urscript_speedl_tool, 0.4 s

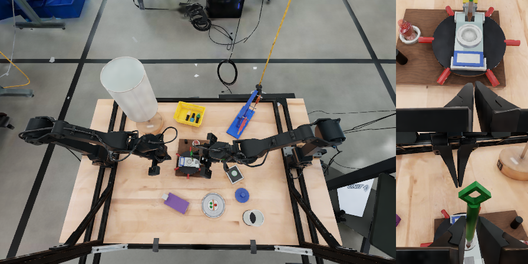R -19 769 240, -82 55 17, 19 -1 98, 9. L -139 831 247, 65 76 -2, -2 -1 -100, 0. Camera 932, -1 91 41, 100 1 0

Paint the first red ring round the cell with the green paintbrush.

speedl(in_tool([-0.009, -0.001, 0.005, 0.00, 0.00, 0.00]), a=5) # right
rq_move(255) # right
speedl(in_tool([0.000, 0.000, 0.000, 0.00, 0.00, 0.00]), a=5) # left
rq_move(255) # left
